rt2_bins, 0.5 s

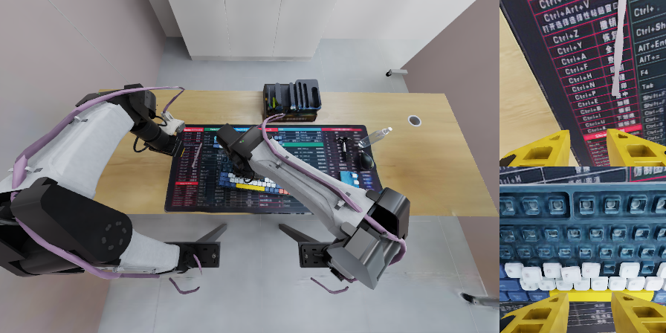R 287 43 73, -1 1 -100, -11 -99 -1, 30. L 364 318 100, -1 0 -100, -24 -97 0, 26. Camera 168 42 587, 27 -1 -96, 0 -100 1

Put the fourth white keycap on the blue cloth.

0 128 135 112 128 128 128 173 128 128 128 128 128 128 185
